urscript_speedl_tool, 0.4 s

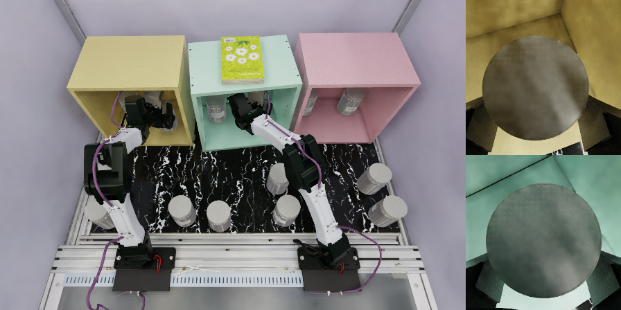R 88 892 692, 34 54 77, 93 -6 -38, 81. L -286 875 682, 31 45 84, 94 -2 -34, 80. Camera 974, -1 87 49, 100 1 0

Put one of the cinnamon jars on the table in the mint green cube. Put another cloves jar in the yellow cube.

speedl(in_tool([0.001, -0.001, 0.001, 0.00, 0.00, 0.01]), a=5) # right
rq_move(110) # right
speedl(in_tool([0.001, 0.000, 0.000, -0.01, -0.01, 0.00]), a=5) # left
rq_move(110) # left
